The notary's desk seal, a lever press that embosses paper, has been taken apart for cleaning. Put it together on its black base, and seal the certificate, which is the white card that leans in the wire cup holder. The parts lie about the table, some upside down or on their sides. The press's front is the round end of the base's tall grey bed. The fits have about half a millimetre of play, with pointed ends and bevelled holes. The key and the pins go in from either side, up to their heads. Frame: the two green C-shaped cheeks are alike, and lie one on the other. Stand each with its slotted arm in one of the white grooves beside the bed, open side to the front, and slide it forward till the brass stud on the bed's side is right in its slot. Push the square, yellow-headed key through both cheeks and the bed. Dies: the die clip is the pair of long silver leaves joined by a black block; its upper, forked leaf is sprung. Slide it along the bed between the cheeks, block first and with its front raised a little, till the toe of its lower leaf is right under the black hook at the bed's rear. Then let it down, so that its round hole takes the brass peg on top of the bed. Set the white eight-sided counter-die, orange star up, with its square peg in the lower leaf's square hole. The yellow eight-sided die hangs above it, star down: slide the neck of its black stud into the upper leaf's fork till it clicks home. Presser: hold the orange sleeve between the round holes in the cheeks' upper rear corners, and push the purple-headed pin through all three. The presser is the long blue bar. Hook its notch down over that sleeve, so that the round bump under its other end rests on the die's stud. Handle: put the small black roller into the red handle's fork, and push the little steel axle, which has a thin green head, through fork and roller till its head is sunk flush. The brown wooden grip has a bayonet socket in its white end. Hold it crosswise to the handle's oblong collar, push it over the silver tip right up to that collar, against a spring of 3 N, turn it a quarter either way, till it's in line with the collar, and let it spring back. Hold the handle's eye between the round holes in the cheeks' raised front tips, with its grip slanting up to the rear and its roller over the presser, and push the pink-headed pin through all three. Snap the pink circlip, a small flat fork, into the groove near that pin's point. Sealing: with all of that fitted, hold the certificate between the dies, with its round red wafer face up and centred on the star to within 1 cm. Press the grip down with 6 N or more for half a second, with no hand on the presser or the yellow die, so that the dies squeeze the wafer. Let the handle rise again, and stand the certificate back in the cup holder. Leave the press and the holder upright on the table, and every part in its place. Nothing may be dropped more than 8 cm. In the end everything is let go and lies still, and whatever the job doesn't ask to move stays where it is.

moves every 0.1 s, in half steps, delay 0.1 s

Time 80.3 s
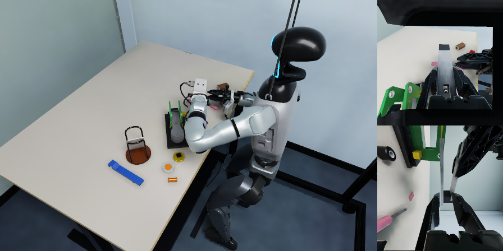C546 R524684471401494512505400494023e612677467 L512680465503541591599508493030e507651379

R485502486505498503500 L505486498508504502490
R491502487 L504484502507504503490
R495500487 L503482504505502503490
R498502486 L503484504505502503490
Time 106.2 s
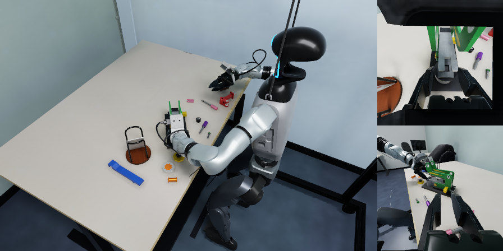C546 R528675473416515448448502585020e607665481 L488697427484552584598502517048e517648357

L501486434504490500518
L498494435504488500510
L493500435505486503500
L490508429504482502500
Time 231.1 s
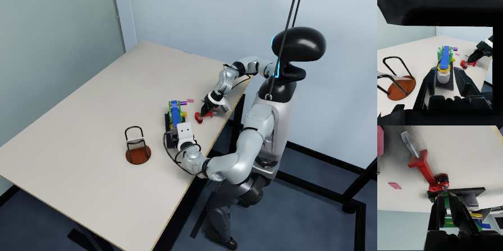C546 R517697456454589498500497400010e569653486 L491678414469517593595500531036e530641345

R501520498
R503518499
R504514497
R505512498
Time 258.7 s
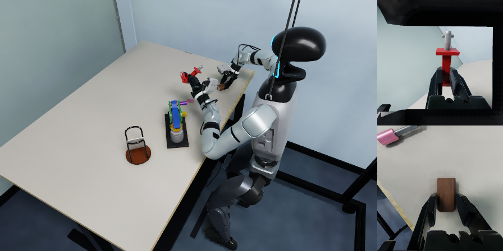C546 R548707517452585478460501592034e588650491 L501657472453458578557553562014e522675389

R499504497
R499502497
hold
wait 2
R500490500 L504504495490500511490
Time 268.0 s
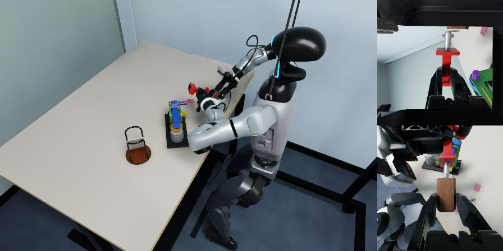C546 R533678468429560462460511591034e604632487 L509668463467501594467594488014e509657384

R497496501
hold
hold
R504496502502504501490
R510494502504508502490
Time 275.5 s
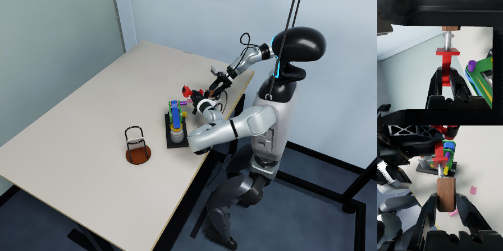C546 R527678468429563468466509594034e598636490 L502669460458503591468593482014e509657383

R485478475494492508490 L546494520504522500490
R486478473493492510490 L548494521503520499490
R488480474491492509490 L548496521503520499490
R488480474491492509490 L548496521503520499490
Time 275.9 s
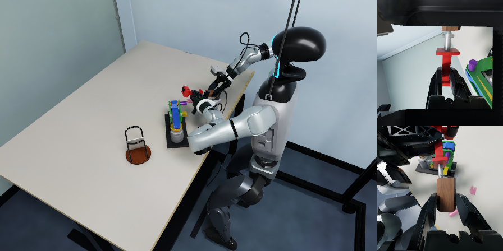C546 R526678468429563469466509594034e598636490 L502669460457503590468593482014e509657383

R486478473491492509490 L548494521503522499490
R486478473493492510490 L548496521504522497490
R493482477493488510490 L548496521504522497490
R500488482493486510490 L548496521504522497490
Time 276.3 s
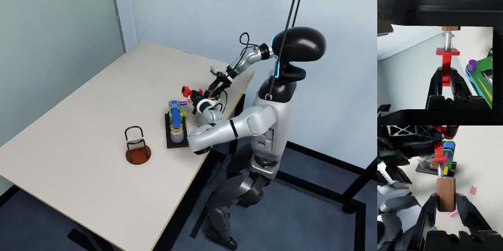C546 R526678468429563468467509594034e598636490 L502669460457503590468593482014e509657383

R503490484495484511490 L546494520503520499490
R502492486495486511490 L542494518503518499490
R504494486496486509490 L539494516503518499490
R504496486495488506490 L537496515503516499490
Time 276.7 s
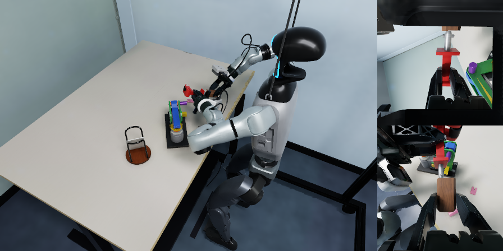C546 R528678469429561465462509592034e600636489 L504669461460503592468593483014e509657383

R505498489495488506490 L535494515503514499490
R506500492497488505490 L532494513503514499490
R505500489497490505490 L530494512503512499490
R503498488496494503490 L526494510503512499490
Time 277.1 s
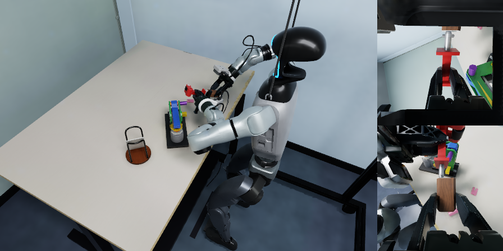C546 R529679469429559462458509591034e601635489 L505669461462503592468593484014e509657384

R500498487496496500490 L524494509503510499490
R500498487496496500490 L524494509503510499490
R500498487496496500490 L523494509503510499490
R500498487496496500490 L523494509503510499490
R500498487496496500490 L523494509503510499490
R500498487496496500490 L523494509503510499490
R500498487496496500490 L523494509503510499490
R504498486496498500490 L523494509503510499490
R510498487496502500490 L523494509503510499490
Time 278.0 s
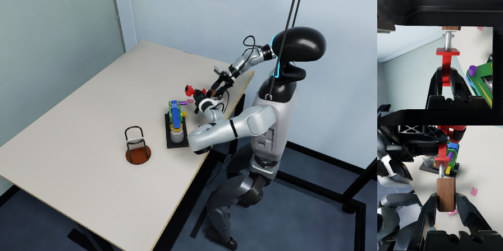C546 R530679469429558461458508590034e602635489 L506669461462503593468593484014e509657384

R515498487496504500490 L523494509503510499490
R517500488496506500490 L518494509502508501490
R512500488494502499490 L514496507502506501490
R506500487494500499490 L511496505
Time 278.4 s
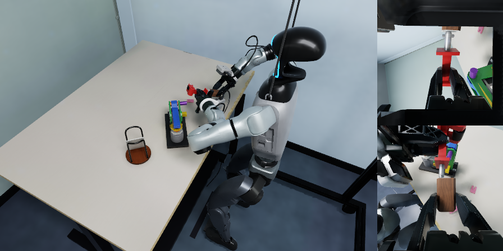C546 R532678469427558464461507592034e604633488 L508669462465503594468594485014e509657384

R498500486494498499490 L509498504
R493498483494498499490 L509498504
R491498482494498499490 L509498504
R490494480495496497490 L512498503502506501490
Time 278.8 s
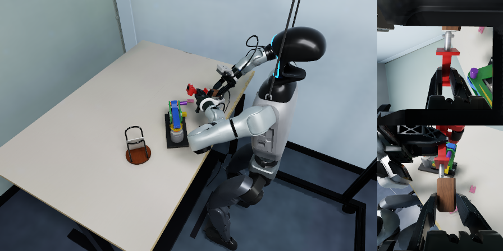C546 R531678469426558465463507592034e604633488 L507669462464502593468593485014e509657384

R487492481496496500490 L514496504502508501490
R485490480496496500490 L515496505502508501490
R485490480495496502490 L518498509501508498490
R484488477493494501490 L522496510503508499490
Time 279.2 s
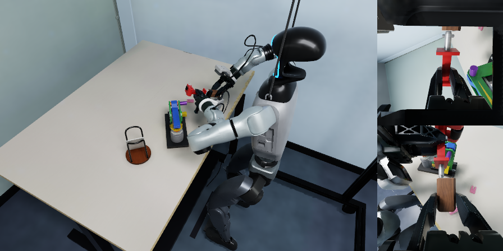C546 R530678469427559466463508593034e602634488 L506669461463502593467593485014e509657383

R483486476494494504490 L524496509503510499490
R481484475494494504490 L526496510503512499490
R481482475494494504490 L530496512503514499490
R479480474493494506490 L532496513503514499490
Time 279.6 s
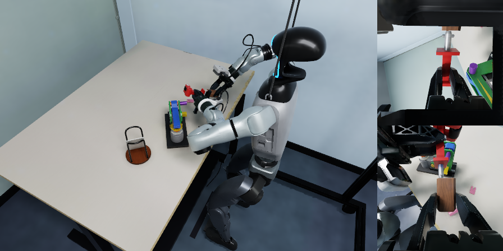C546 R528678469428561467464508593034e601635489 L504669461460502592468593484014e509657383

R477480474493494506490 L535498515501516498490
R475478473492494507490 L539498516501516498490
R476476471492492507490 L541498517501518498490
R480474473493492510490 L544496519504520497490
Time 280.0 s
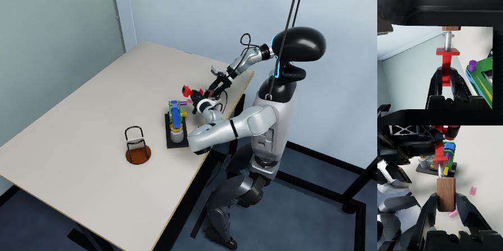C546 R526678468428562468465508593034e599636490 L502669460458502591468593482014e509657383

R482476474493492510490 L548496521503522499490
R483476474493492510490 L548496521503522499490
R486476473493492510490 L550496520503522499490
R486476473493492510490 L550496520503522499490
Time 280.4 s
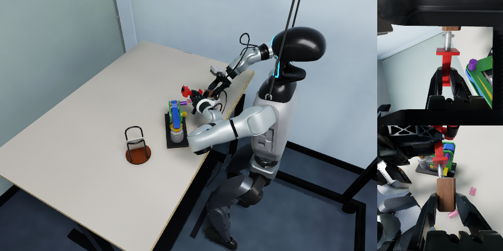C546 R526678468429562468466508594034e598637490 L502669460457502590468593482014e509657383

R486476473493492510490 L550496520503522499490
R486476473493490510490 L550496520504522497490
R486476473493490510490 L550496520502522496490
R492480479495488511490 L550496521504522497490
R500486482495486511490 L550496521502522496490
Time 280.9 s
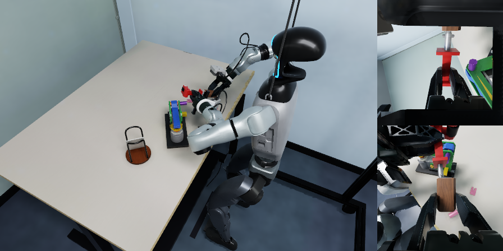C546 R526678468429562468466509593034e598637490 L502669460457502590468593482014e509657383

R498484481494486513490 L548496521503522499490
R497488483495488511490 L544496519503520499490
R501490485496488509490 L542496518503518499490
R502494486497488507490 L541498517501518498490
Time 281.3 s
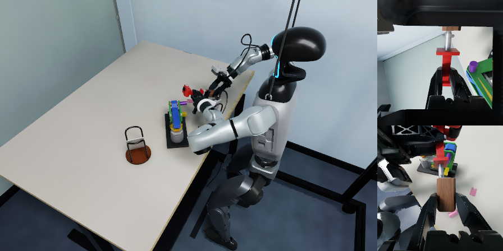C546 R527678468428561465462508592034e599636490 L503669460459502591467593483014e509657383

R503496488497488507490 L539498516501516498490
R505498489496488505490 L536496513501516498490
R509500491496490505490 L533496514503514499490
R505498489496492503490 L532494513503514499490
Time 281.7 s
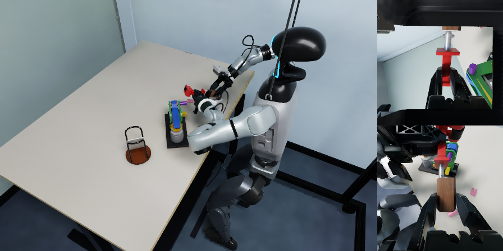C546 R528679469429559462459508591034e601636489 L505669461461503592468593484014e509657383

R501498489496494503490 L528494511503512499490
R500498487496494503490 L526494510503512499490
R498498486496494503490 L526494510503512499490
R498498486497496501490 L524494509503512499490
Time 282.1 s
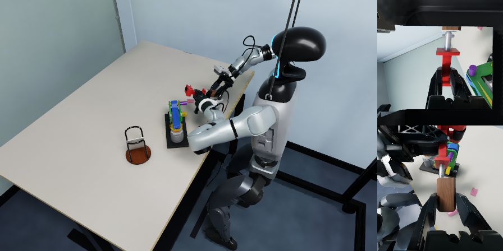C546 R529679469429558461458508590034e601635489 L505669461462503592468593484014e509657384

R498498486497496501490 L524494509503510499490
R498498486497496501490 L524494509503510499490
R499498488497496501490 L524494509503510499490
R500498487496494500490 L526494510504512502490
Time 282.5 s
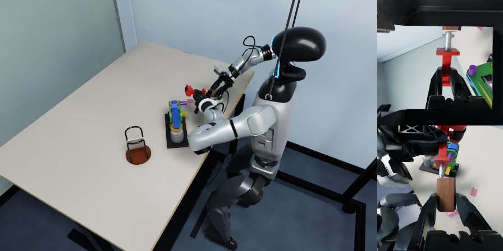C546 R529679469428558461458507590034e601635489 L505669461462503592468593484014e509657383

R500498487496494500490 L526494510504512502490
R508498488497500501490 L526494510502512501490
R517498488497504501490 L524494509503510499490
R523498489497506501490 L523494509503510499490
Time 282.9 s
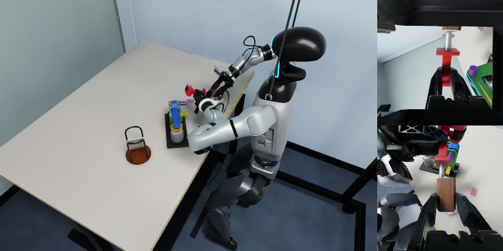C546 R530679469428558462458507590034e602635488 L506669461463503593468593484014e509657384

R521498488496506500490 L517496506503508499490
R519500487495504497490 L511498505
R517502488495504497490 L507498503
R519502489495504497490
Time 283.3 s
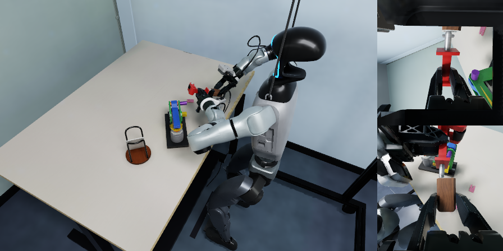C546 R533678469426558466463506593034e605632486 L509668463467502594467594487014e509657384

R521502488495504497490
R517504488495502496490 L496502498
R510504487495500497490 L492502498
R508508488494498495490 L492502498
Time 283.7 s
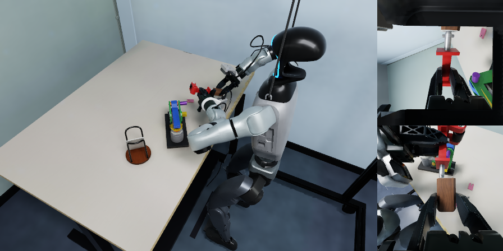C546 R535677469424557469466505594034e607629485 L510668463469501595468594488014e509657384

R508508488494498495490 L492502498
R509508491494498495490 L495502497
R509508491495498496490 L495500497
R509508491495498496490 L496500498
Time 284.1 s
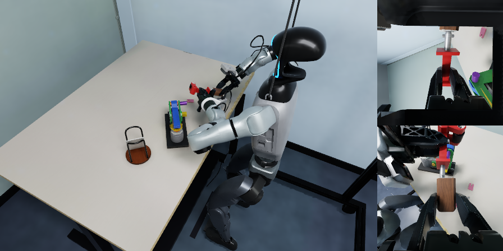C546 R535677469424557469466506594034e607629485 L510668463469502595467594488014e509657384

R506508496 L496500498
R504508500 L496498498
R505508503 L496498498
R504506502
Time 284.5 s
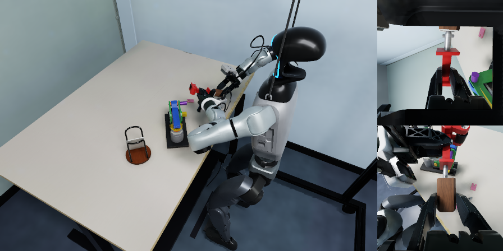C546 R535677468425557467465507593034e607629485 L510669463469502595468594487014e509657384

hold
hold
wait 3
R500496500500502496490
R501492498502506492490
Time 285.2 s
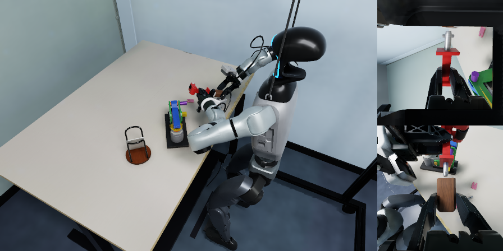C546 R536678468425558467465508593034e607629485 L510669463468502595468594487014e509657384

R499492497501504494490
R499494497
hold
R497496501
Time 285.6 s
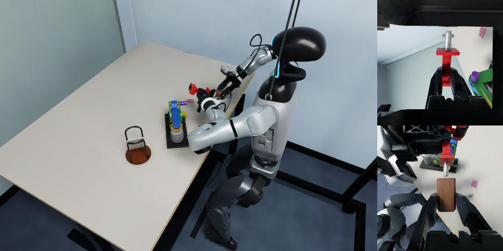C546 R536677468427561468467509594034e607629485 L510669463468502595468594487014e509657384

R498496499
R498496499
R498496499
R497496501
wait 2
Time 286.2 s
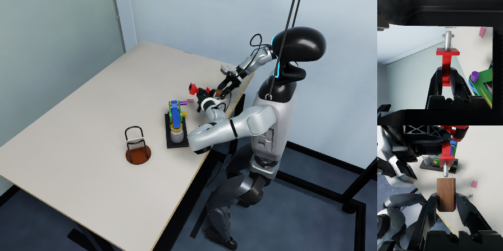C546 R536677468427560468467509594034e607629485 L510668463468502595468594487014e509657384

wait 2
R498500499
R496500498
R493498497
R491498496
R489496495
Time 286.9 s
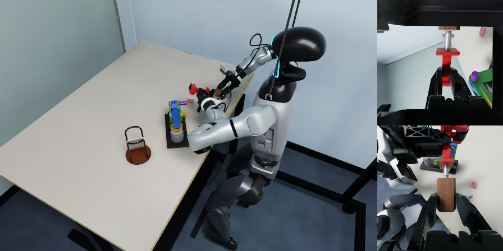C546 R535676467427560468467509594034e607629485 L510668463468502595468594487014e509657384

R487496494
R486496496
R486494496
R487494494
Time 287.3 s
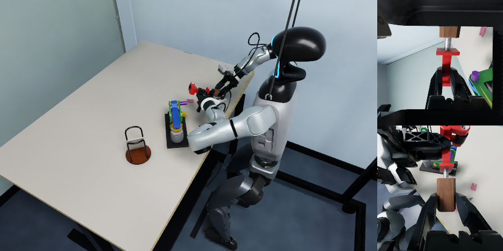C546 R533676467427560469467508594034e605631486 L509668463468502595468594487014e509657384

R486494493
R486494493
R486494493
R486494493
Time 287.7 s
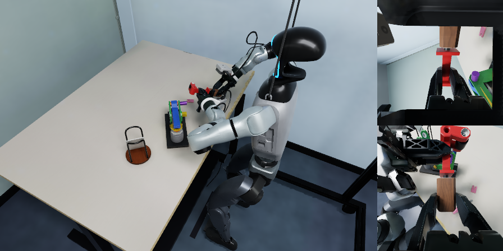C546 R531675466427561469467508594034e603633488 L509668463468502595468594487014e509657384

R483492494
R487494494 L504500502
R491494496 L505500503
R495496496 L505500503
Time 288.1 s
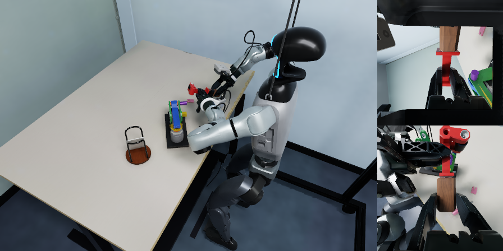C546 R529675465428562469467509594034e601634489 L509669463467502594468594487014e509657384

R495494496 L504498502
R495494496 L504498502
R495494496 L504498502
R495496496
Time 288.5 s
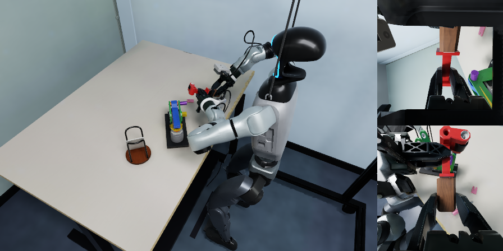C546 R529675465428562469467509594034e601634489 L509669463467502594468594487014e509657384

R496496498
R496496498
R497496496
R498498499
R498498499
hold
R498498499492498498490 L502500501507504503490
R497498496485494495490 L504498502513506506490
R497498496480492495490 L504498502519508507490
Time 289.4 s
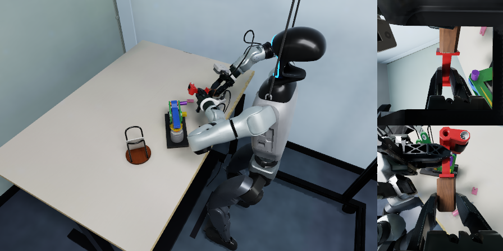C546 R528674465428561467466511594034e601634489 L509668462467499595467594489014e509658384

R499498497478492494490 L505500503519510507490
R501498498478492494490 L507500503519510507490
R501500498477492491490 L507502503517512506490
R501502498479490492490 L507504503515512505490
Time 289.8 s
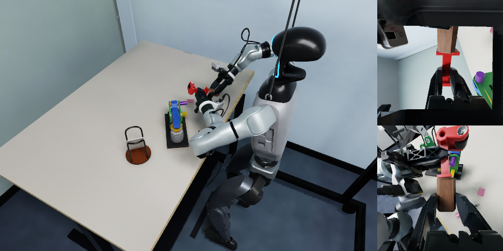C546 R528674466432559457463523590034e599636490 L508667462471486595462592502014e511661382

R501502498479490492490 L508504502516512503490
R500500500481492493490 L508504502518510504490
R502500501479492492490 L508502502518510504490
R502500501479492492490 L507502503518512504490
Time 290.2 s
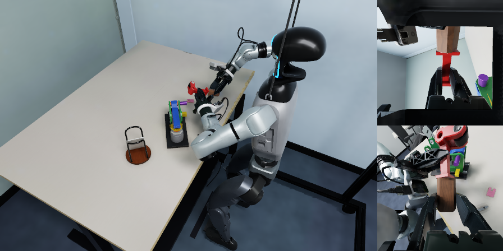C546 R528674466436556447460534585034e597637490 L508667462476477594459590512014e512663381

R501500498479490492490 L507502503518512504490
R500500500481492493490 L507504503518512504490
R500500500479492492490 L508504502518512504490
R503500499479492492490 L508504502518512504490
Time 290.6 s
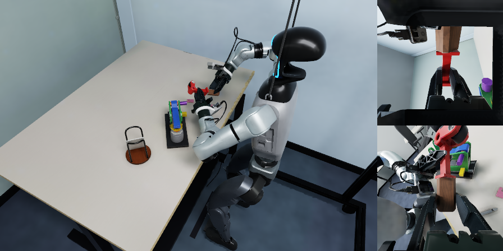C546 R528674466442551436457548577034e594640491 L509666462483464592456586525014e514665381

R501500498479490492490 L508504502518512504490
R500498500479490492490 L508504502518510504490
R500498500479492492490 L508502502518510504490
R503498499479492492490 L508502502518512504490
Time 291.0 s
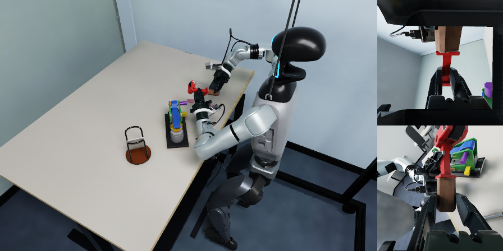C546 R528674466447544427456559568034e591642492 L509666462489453588453580537014e515668383

R501498498479492492490 L508502502518512504490
R501500498479490492490 L508504502519512502490
R500500500479490492490 L506504501519510502490
R501500498479492492490 L508504502518512504490
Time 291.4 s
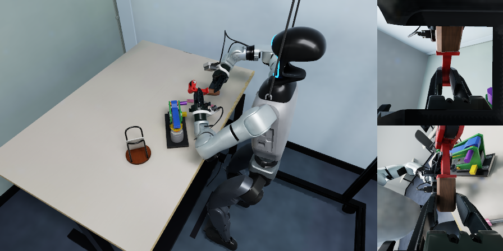C546 R528674467453536420455568557034e587644492 L509666462495443582453573549014e516670386

R501500498480492491490 L506504501518512504490
R504502500490496493490 L506504501511508501490
R507502503499500497490 L506504501504504500490
R512504503 L506502501
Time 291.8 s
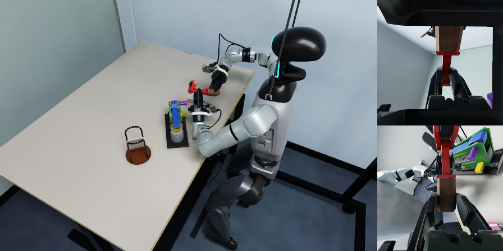C546 R528674467457530415455575549034e584646491 L510666462501436576453568557014e518671389

R513506506506502501490 L504504502
R513508506507504499490
R514508507507504499490
R511508505504504497490 L496502498
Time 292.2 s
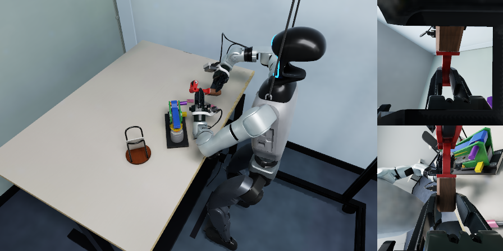C546 R530674467457532416453572551034e586645492 L511666462502435576455567559014e518671390

R505504504 L496502498
R503504504500504496490 L496502500
R503504504500504496490 L496502500
R503504504500504496490 L496502498
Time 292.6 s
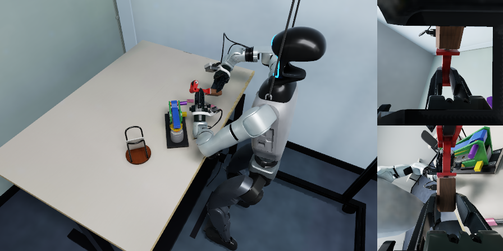C546 R530674467456532416453571552034e587645492 L511666462502435576455567558014e518671390

R505504504
R505504503
R503504504
R503502504
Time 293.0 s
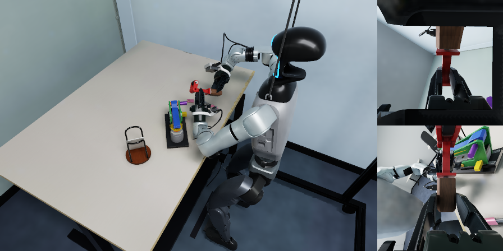C546 R530675467456532416454572552034e588645492 L511666462502435576455567558014e518671390

R501502503
hold
hold
hold
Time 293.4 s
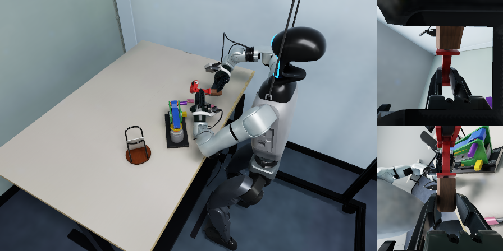C546 R530675467456532416455572552034e588645492 L511666462502435576455568558014e518672390

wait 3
R500500500500500500515
R498500499500500500515
R503496508500500500514
R508490515
R518482528499496502489
